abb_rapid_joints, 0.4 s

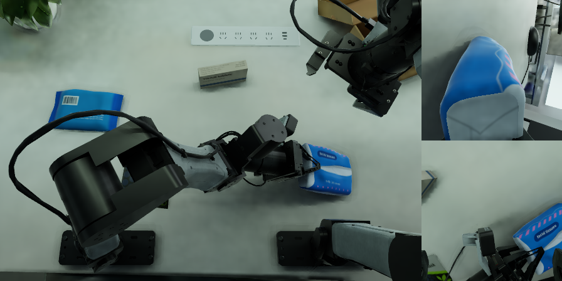R joints -1 82 85 -81 -8 33, 273 -211 225, 21 13 -97, -53 -82 -22, 98. L joints -59 110 44 34 27 -75, 166 -202 60, -1 -88 -47, 0 -47 88, 26. Camera 2 2 717, 32 1 -95, 0 -100 -1
T_ROB_R: MoveAbsJ [-0.9,81.9,84.8,-81.2,-7.6,33.3], vmax, fine, tool0;
T_ROB_R: g_MoveTo 98.0;
T_ROB_L: MoveAbsJ [-59.4,109.9,44.2,34.2,27.2,-74.7], vmax, fine, tool0;
T_ROB_L: g_MoveTo 26.1;

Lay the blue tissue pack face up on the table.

T_ROB_R: g_MoveTo 98.2;
T_ROB_L: MoveAbsJ [-59.5,112.7,43.5,38.4,26.7,-75.1], vmax, fine, tool0;
T_ROB_L: g_MoveTo 56.7;
